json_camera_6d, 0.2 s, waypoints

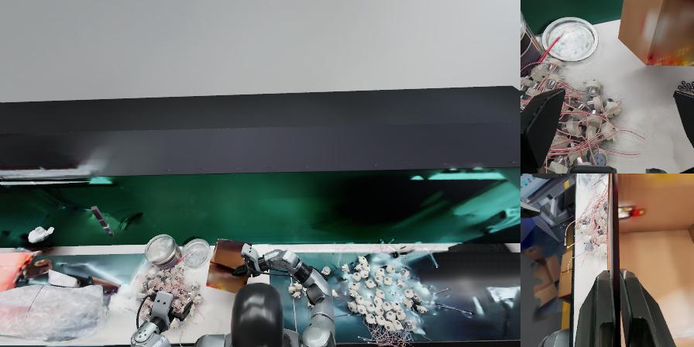R -94 372 859, -90 38 20, 9 -30 95, 4. L -276 431 792, 28 -19 94, 95 21 -24, 82. Camera 1072, -2 -66 -75
{"right": {"position": [-0.094, 0.372, 0.859], "rotation": [-0.420, -0.876, -0.235, 0.089, -0.298, 0.951], "gripper": 0.004}, "left": {"position": [-0.276, 0.431, 0.792], "rotation": [0.151, -0.960, -0.235, 0.949, 0.207, -0.239], "gripper": 0.082}}

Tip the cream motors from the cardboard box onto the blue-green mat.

{"right": {"position": [-0.102, 0.361, 0.873], "rotation": [-0.553, -0.688, -0.470, 0.095, -0.613, 0.785], "gripper": 0.000}, "left": {"position": [-0.276, 0.431, 0.792], "rotation": [0.151, -0.960, -0.235, 0.949, 0.208, -0.238], "gripper": 0.082}}
